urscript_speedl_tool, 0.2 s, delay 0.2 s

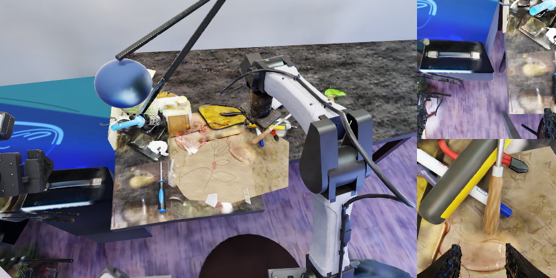R 158 611 445, 13 98 12, 63 1 -78, 37. L -343 397 192, -9 82 57, 99 4 10, 94. Camera 709, 0 84 54, 100 0 0

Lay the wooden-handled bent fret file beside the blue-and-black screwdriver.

speedl(in_tool([-0.013, 0.001, 0.033, -0.01, -0.02, -0.02]), a=5) # right
rq_move(155) # right
speedl(in_tool([0.000, 0.000, 0.000, 0.00, 0.00, 0.00]), a=5) # left
rq_move(0) # left
